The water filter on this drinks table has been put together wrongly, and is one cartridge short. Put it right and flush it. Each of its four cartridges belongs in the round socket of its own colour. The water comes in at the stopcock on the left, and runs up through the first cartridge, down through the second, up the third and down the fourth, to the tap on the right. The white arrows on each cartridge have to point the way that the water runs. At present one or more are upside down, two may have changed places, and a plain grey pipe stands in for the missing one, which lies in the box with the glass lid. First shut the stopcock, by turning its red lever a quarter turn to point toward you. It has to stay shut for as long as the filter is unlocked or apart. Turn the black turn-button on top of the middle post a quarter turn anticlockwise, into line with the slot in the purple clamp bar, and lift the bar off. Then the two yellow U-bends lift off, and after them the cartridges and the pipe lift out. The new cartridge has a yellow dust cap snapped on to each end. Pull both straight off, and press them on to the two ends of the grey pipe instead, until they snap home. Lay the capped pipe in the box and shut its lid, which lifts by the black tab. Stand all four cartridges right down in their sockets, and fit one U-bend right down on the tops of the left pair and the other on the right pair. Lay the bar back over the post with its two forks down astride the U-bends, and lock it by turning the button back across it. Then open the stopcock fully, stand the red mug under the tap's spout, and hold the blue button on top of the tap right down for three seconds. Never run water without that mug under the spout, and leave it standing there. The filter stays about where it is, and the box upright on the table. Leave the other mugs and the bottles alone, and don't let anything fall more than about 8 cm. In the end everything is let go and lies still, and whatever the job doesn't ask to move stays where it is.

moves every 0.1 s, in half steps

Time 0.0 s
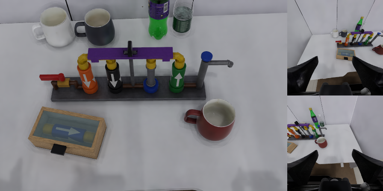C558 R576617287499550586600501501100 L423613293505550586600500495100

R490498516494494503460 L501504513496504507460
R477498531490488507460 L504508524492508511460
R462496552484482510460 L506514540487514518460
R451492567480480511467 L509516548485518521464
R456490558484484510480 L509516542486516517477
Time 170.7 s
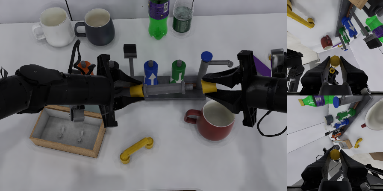C558 R529619332424546546520583449028 L496631335577556530488467594027

R499520513501510501490
R499522513501510501490
R497520511501508501490
R497520511501506501490
R497516508
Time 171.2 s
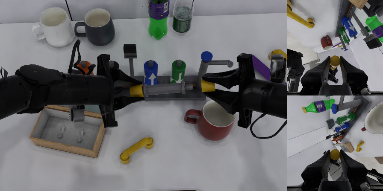C558 R530622334427544552514585449028 L496631335577556530488467594027

R490512504
R483510503
R482510501499500499490
R487510501
R494508500
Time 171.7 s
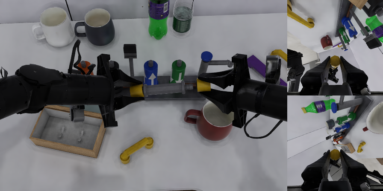C558 R528623335428544553514585449028 L496631335577556530488467594027

R496506499
R496506499
R496506499
R496506499
R497504500
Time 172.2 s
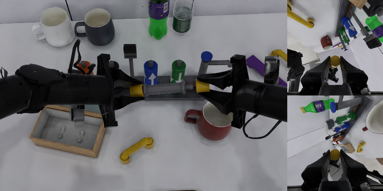C558 R527624335428544553514584448028 L496631335577556530488467594027

hold
hold
R497500500
R492500500
R489500500
R487500501
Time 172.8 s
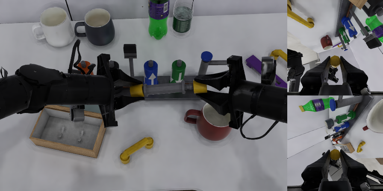C558 R526624335427545552515584448028 L496631335577556530488467594027

R484502501
R483502503
R484500504
R484500501
R482500501
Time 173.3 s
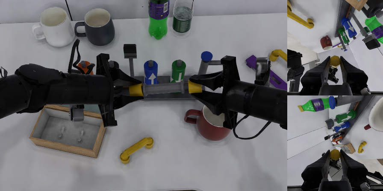C558 R524625335429545554514584448028 L496631336577556530487467594027

R477500500
R480498497
R487496499
R492494500
R493494499
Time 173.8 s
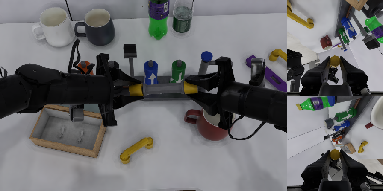C558 R522626335429545553514584448028 L496631336577556530487467594027

R493496499
R493494499
R493494499
R493496499
R496498499
R497500497
R497500497
R497500497
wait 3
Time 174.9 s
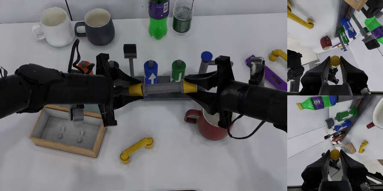C558 R521625335428545553514584448028 L496631336577556531487467594027

R497500497500498503516
R497500497500498503516
R499500499500500500511
R509502506 L494500506
R513502507500506497500 L493500507
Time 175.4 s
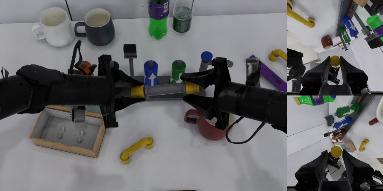C558 R519625334426544551515585449042 L497631335578556529488468594027

R513502507499506499500 L493502507
R509502506 L493502507
R506500503 L496500504
R517494494 L496500504
R527486487501502499500
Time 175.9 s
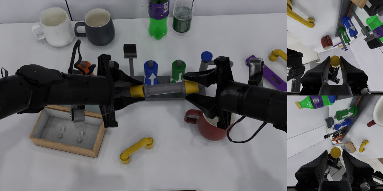C558 R522625335428545553514584447042 L497631335578556529488468594027

R528484483
R520484480
R514486480
R510488482
R510488482
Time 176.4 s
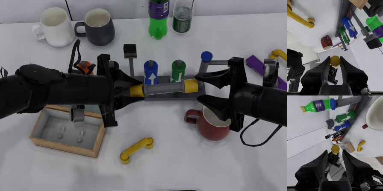C558 R526622333429545554514584448042 L496631335578556529488468594027

R508488483
R508488483
R508490483
R504494487
R499496490
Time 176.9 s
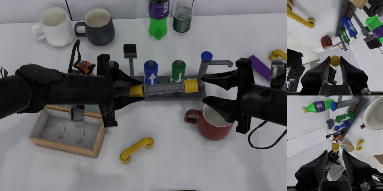C558 R529621331429545554514584448042 L496631335578556529488468594027

R497496492
R497496492
R496496493
R496496493
R497498494
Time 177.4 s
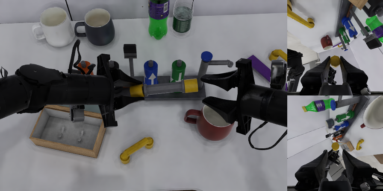C558 R528621330428545553514584448042 L496631335577556530488467594027

R499498496
hold
hold
hold
R493502504503494494495 L487498507507502504490
R483502509507488487495 L473498516514504508490
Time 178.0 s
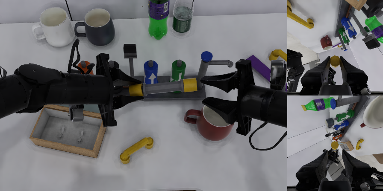C558 R528621330427545552516585449039 L495631336577556531488466593027

R472502514513478482500 L455498526523508514490
R466504520517472477500 L445498533528512520490
R463508523520468474500 L436496536531516523490
R459508524521466473500 L432494534533518524490
R455508523524464473500 L429494534533520527490
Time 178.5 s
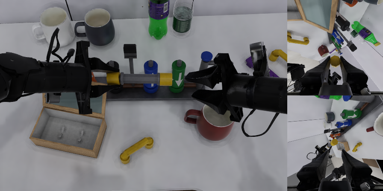C558 R521621333425550543537586464038 L482630345571560538499448585027

R453506521524464473500 L429496534531520528490
R453506521525464474500 L429496534530522530490
R455508523525464474500 L429498534530522530490
R453508521527462476500 L431498533527522530490
R453508521527462476500 L431500533526522531490
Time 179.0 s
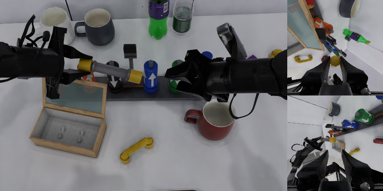C558 R512622337424557533557582491038 L466628353563564544520432571027

R452508520528462477500 L439502527520520528490
R452508520528462477500 L445508524517518525490
R452508520528462477500 L459512519511514520490
R452508520528464480500 L469512514509512517490
R452508520528464480500 L484512507504510510490
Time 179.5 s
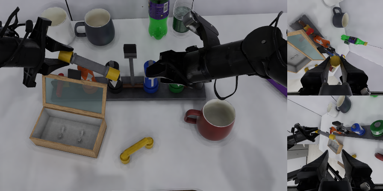C558 R504623341426562524567571521038 L456627358556568548536428559027

R452508520530462482500 L493512501500508506490
R451508521530462482500 L501512499496506501490
R449508520530462482500 L501512499
R449508520530462482500 L501512499
R451510519530462482500 L501512499
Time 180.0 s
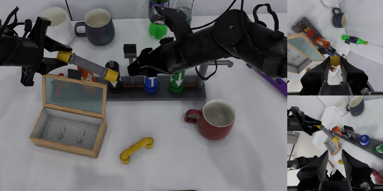C558 R494624345428567517565556551038 L455628358556568546538429559027

R451510519531462483500 L501510499
R451508519531462483500 L501506499
R451508519531462483500
R451508519531462483500
R451508519532462484500
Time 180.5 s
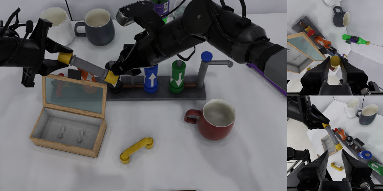C558 R485625348432573512553537576038 L455629358557569545539429559027

R449510517532462484500
R451508516530464487500
R456508513525470489500
R463508511521474490500
R470506510517480491500
